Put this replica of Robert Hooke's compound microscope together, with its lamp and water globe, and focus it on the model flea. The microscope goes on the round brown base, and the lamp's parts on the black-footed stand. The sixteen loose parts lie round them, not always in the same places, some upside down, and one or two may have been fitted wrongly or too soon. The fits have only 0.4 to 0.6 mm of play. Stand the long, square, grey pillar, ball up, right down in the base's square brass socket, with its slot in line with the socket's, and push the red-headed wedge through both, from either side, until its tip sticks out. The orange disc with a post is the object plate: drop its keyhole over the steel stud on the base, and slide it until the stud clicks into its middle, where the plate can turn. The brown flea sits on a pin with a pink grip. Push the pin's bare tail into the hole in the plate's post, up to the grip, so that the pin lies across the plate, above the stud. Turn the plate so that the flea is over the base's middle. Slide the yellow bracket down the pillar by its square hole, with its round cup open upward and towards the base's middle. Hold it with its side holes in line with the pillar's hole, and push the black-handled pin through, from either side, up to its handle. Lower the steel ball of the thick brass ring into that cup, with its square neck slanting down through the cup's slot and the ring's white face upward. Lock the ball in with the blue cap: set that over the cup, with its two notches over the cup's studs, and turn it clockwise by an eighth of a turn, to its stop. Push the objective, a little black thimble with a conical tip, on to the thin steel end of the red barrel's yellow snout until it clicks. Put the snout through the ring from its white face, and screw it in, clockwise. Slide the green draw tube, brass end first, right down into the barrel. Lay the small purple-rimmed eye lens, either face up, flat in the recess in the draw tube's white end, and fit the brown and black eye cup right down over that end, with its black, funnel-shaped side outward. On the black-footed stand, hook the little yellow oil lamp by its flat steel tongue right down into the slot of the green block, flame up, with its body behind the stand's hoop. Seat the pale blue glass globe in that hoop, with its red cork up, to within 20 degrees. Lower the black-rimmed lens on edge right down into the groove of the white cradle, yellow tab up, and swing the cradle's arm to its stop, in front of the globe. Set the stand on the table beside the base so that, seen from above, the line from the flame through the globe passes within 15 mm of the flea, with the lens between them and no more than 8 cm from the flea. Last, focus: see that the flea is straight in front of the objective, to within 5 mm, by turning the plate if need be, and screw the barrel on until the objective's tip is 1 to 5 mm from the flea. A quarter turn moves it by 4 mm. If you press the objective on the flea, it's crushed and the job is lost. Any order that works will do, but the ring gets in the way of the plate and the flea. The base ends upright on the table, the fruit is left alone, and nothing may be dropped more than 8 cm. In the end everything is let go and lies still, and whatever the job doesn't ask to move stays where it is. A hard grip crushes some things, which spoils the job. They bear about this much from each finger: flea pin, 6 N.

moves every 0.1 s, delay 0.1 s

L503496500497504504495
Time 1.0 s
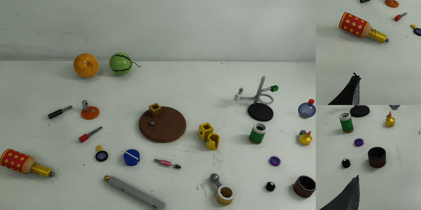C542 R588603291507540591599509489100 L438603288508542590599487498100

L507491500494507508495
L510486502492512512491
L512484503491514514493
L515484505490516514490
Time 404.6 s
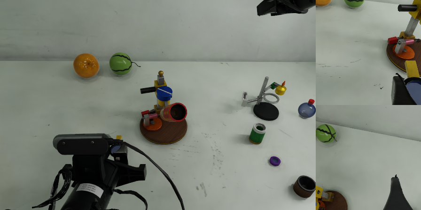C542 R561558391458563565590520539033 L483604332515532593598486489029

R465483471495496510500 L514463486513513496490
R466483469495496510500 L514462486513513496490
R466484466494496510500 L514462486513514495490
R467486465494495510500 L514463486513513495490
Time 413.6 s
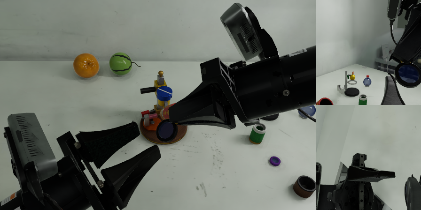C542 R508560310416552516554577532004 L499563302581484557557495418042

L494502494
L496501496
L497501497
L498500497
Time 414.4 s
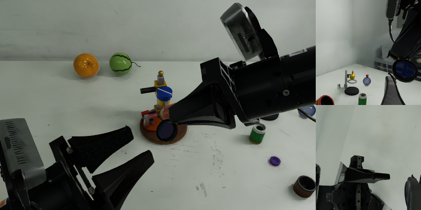C542 R508560310416552516554577532004 L497563301581484557557495418042

hold
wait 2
R508506512501504496497
R516512523502507493497 L500500499
R516513524502507493497
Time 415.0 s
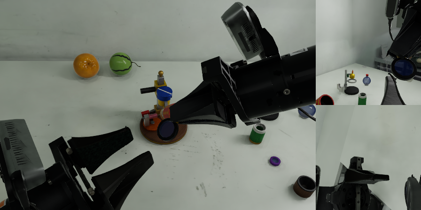C542 R510560312417553518556576532004 L497563300581484557557495418042

R518518529502508491497 L501505511500499502500
R521521533502509489497 L502510523500498504500
R523522537503511488497 L504513530500498505500
R525522538503511488497 L505514535500499505500
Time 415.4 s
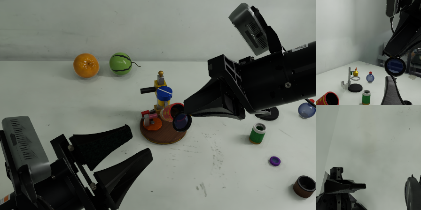C542 R515565319423559524564571529004 L497565304580486558558496419042

R525522538504511488497 L505515538500499505500
R525522539504511488497 L505517541499499505500
R518516529503508491497 L504512529500499504500
R518515529503508491497 L504512530500499504500
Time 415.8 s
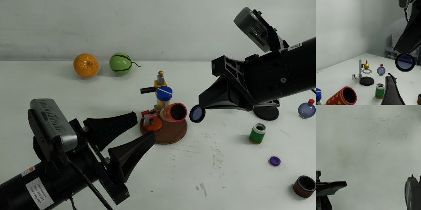C542 R522571331435568534576561523004 L498571317580492560560499420042

R520516531503509490497 L504513534500499505500
R524519536504511489497 L504517541500499506500
R519515528503508492497 L503513530500499504500
R520515528503508491497 L503515530499499505500
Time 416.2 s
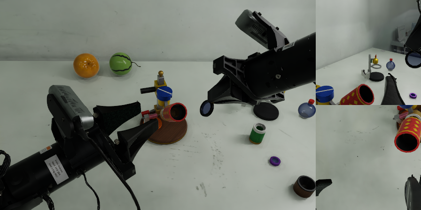C542 R527575338443572540582554518004 L499575326579496561561500421042

R521515531504509490497 L504517534499498506500
R525518536504510489497 L504520541499498507500
R519514528504508492497 L502517531499498506500
R519514529504508491497 L502518532499498506500
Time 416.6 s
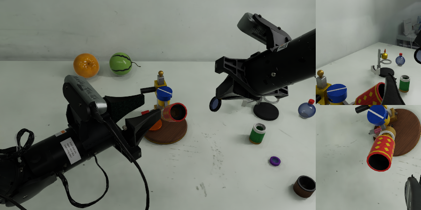C542 R534581347455577546588545511004 L500580338579500562562503421042

R520514531504508490497 L503519535499498506500
R525517536505510489497 L503522542499498507500
R520513528504507492497 L501517531499498506500
R520513528504507492497 L502518531499498506500
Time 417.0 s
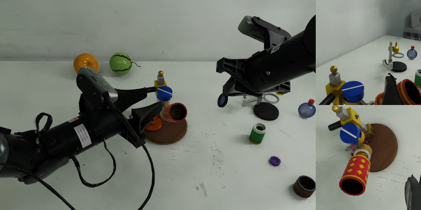C542 R539585354464579550592538506004 L501584347578504563563506422042

R520513531504508491497 L502519535499498507500
R524515536505510489497 L503522542498497507500
R519512527504507491497 L501518531498498506500
R520512528504507491497 L501517529498498505500
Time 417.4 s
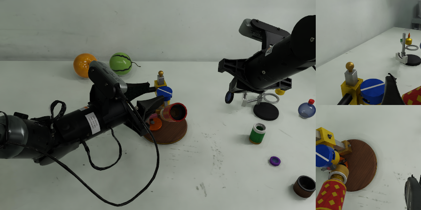C542 R545590362476581554596530499004 L502589357576509564563509423042

R521513532505508490497 L501516530498498505500
R523514536505509489497 L501518533498497505500
R526516538505510488497 L500514523498498504500
R527516538505509488497 L499510513499498503500
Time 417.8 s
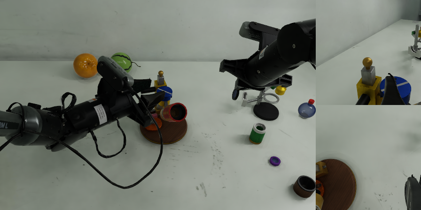C542 R552595373491581558598519490004 L502594367575513565564511424042

R526516536505509488497 L499506506
R523515532504508489497 L499504504
R520514527504507491497 L499504504
R517512522503506492497 L499503504
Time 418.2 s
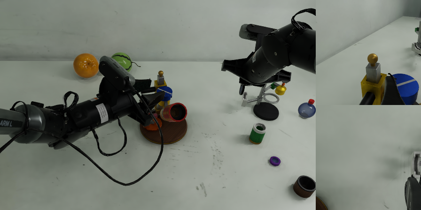C542 R558600382503579561598510482004 L502595367575514565564511424042

R515510518502505493497 L499503504
R512508515502504494497 L500502503
R509505510501502495497
R507505507501502496497
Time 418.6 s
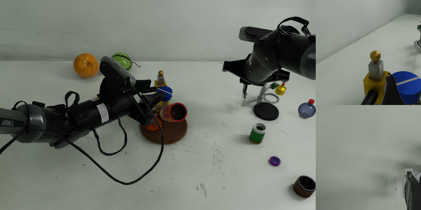C542 R562603387511578562597504477004 L502596368574515566565512425042

R507506506501501496497
R506507506501501497497
R506508507501501497497
R506508507502501497497
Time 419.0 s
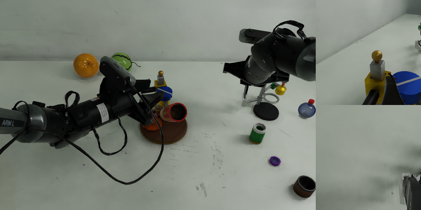C542 R563605389514578562597502475004 L502596368574515566565512425042

R505506507502501497497
R503503506502500497497
R501501505
R501499504
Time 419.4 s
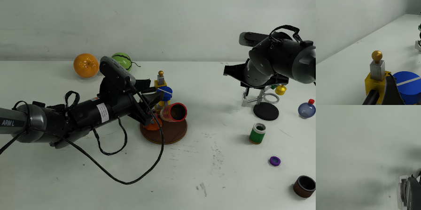C542 R564607389516577561597500474004 L502596368574515566565512425042

R501499504
R500499504
R500499503
R499499502
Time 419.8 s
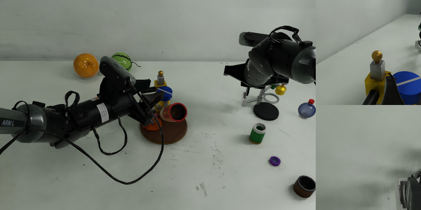C542 R565607390517577562597499474004 L502596368574515566565512425042

hold
hold
hold
hold
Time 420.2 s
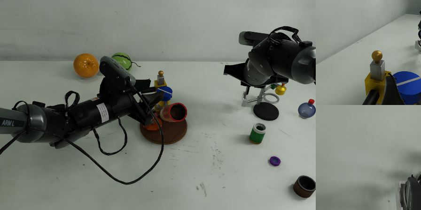C542 R565607391517576563597499475004 L502596368574515566565512425042

R499502500
R500504500
R500505500
R500506499
R500507499
R500508498
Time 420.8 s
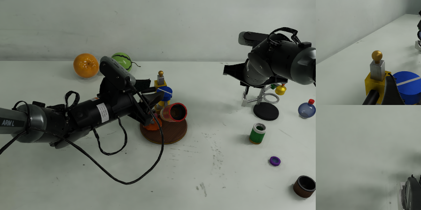C542 R564607391517575564597500475004 L502596368574515566565512425042

R501510498
R501512498498500500497
R500511498
R501509498
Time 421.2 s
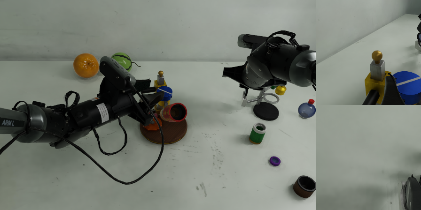C542 R564609391517576563597500475004 L502596368574515566565512425042

R501506498
R501506498
R501505498
R501506498
R501505498
R501504498
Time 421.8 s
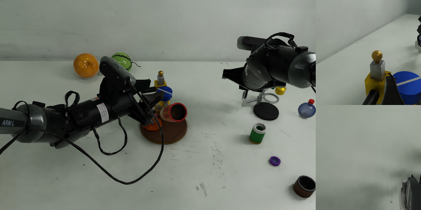C542 R564610391517576563597500475004 L502596368574515566565512425042

hold
hold
R501498500
R500498500
R500498500
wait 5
R500500500
R500502501
R500505501
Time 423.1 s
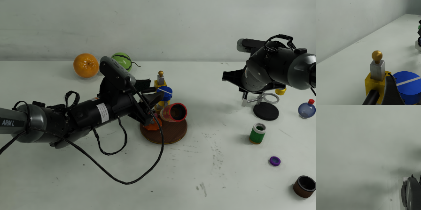C542 R564612390517577562597500475004 L502596368574515566565512425042

R500507501
R500506501
R500506500
R500507500
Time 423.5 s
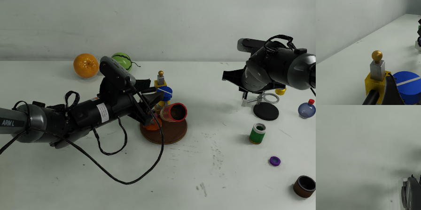C542 R565611391517576563597500474004 L502596368574515566565512425042

R500507500
R500506500
R500505500
R500504500
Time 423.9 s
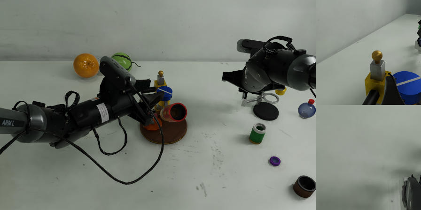C542 R564612391517576563597500474004 L502596368574515566565512425042

R500502500
hold
hold
R501500497500492500497
R502501495500485499497
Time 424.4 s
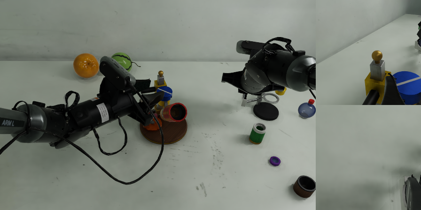C542 R564613391516576563597500476004 L502596368574515566565512425042

R504500492500479499497
R505499491500477499497
R506500491501477499497
R507500491501477500497
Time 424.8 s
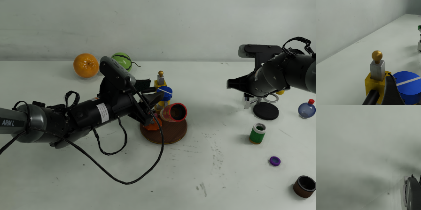C542 R565613388502576565600499498004 L502596368574515566565512425042

R508500492500478500497
R508500492500478499497
R508500492500478499497
R509501491500477499497
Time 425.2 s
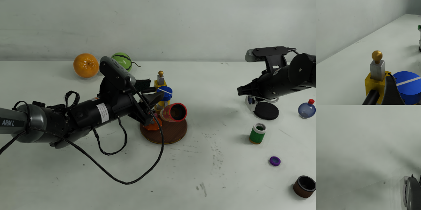C542 R567613386484576563596499526004 L502596368574515566565512425042

R509501491499476500497
R509501491499475501497
R506500494499483501497
R504500496500484501497
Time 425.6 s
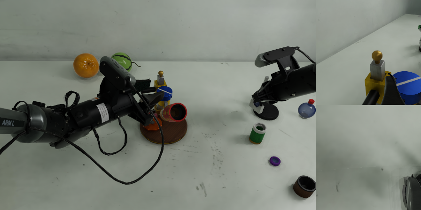C542 R570613383471576557588498547004 L502596368574515566565512425042

R504500497500484502497
R503500497500484502497
R504500497499483501497
R504500497499482501497
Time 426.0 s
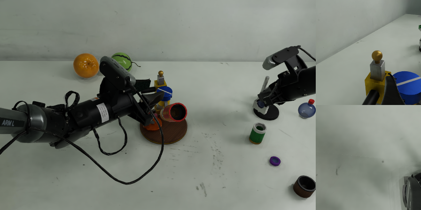C542 R572613382461576552579498562004 L502596368574515566565512425042

R504500497500485501497
R502500497500491501497
R500499499500496502497
R500500500
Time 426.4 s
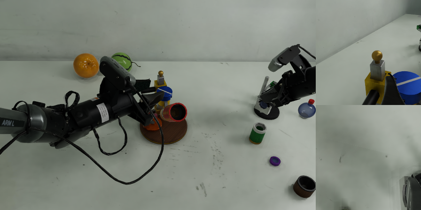C542 R573613382455577546570498572004 L502596368574515566565512425042

hold
hold
hold
hold
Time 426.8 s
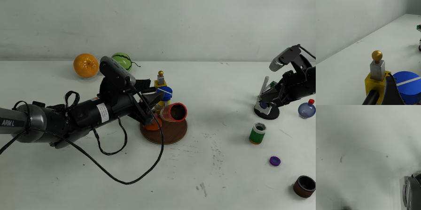C542 R573613382453576545569500572004 L502596368574515566565512425042

hold
hold
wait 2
R499500500500500499514
R498499500500500499513
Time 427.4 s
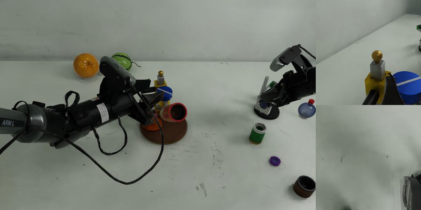C542 R573613382453576545569500573005 L502596368574515566565512425042

R498499500500500499510
R498497500
R501491497
R504486495
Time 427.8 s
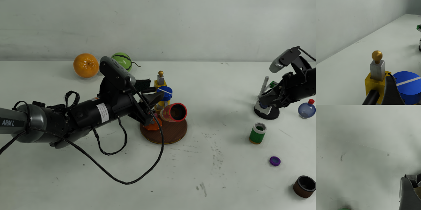C542 R573614381453576544569501573016 L502596368574515566565512425042

R508479487500503499500
R511473480499505499500
R507478473497511499507
R502486471495516499507
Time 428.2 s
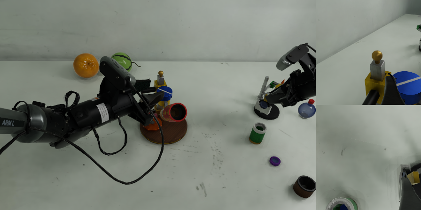C542 R576610378455577545571500570018 L502596368574515566565512425042

R498496471493520499509
R496500473493523498506
R493501474494523498508
R494501474494524497505
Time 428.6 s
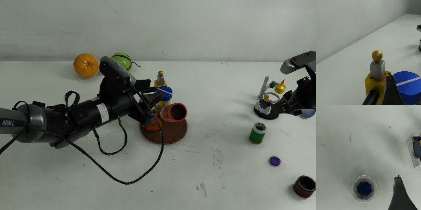C542 R577610368466582546585505553029 L502596368574515566565512425042

R494501474494524497508
R495501474494524498506
R495501474495524498508
R495501474495523498506
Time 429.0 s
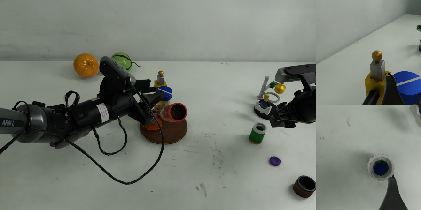C542 R575613357483588544597506525040 L502596368574515566565512425042

R494500474495523498500
R494500475495523498500
R496498482498516499500
R496498483498514499500
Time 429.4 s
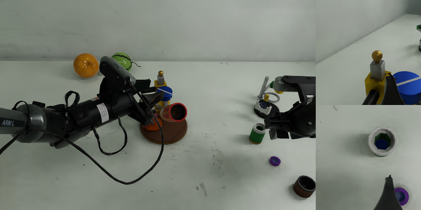C542 R575614350494591540600505503043 L502596368574515566565512425042

R496499483497512498500
R495499483497512498500
R496498485497510499500
R497497487498508499500
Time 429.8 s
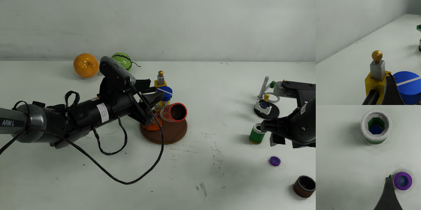C542 R574616345502593536599503488043 L502596368574515566565512425042

R497497489499507499500
R497497489499507499500
R497497489499507499500
R497497488499507499500
